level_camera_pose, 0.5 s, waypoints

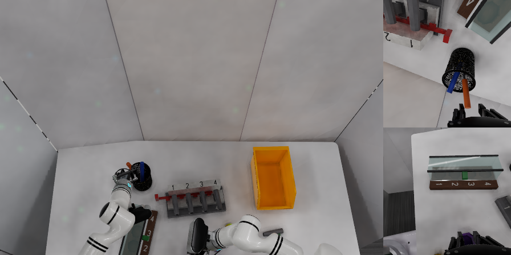R 2 1272 226, -45 89 2, 14 5 99, 26. L -224 1190 477, -6 72 69, -93 21 -31, 27. Camera 1359, 0 88 48, 100 0 0
R500818306455589502514505599026 L444798369494572569407521469027

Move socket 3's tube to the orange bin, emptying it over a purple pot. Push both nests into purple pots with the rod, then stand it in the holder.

R500813325468592524566504575027 L444797369494572569407522469027
